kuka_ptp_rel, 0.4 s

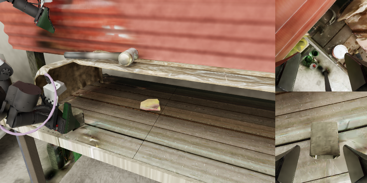R joints -17 87 12 47 -48 -19, 305 -219 39, 78 54 -31, 56 -83 -5, 86. L joints 17 58 75 -50 14 10, 276 295 309, 84 0 -54, 0 -100 -1, 87. Camera 337 -847 408, 32 85 -41, 94 -35 0

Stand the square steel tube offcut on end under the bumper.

R: PTP_REL {A1 0.59, A2 2.27, A3 0.31, A4 0.88, A5 -0.53, A6 -0.35}
R: GRIP(86.8)
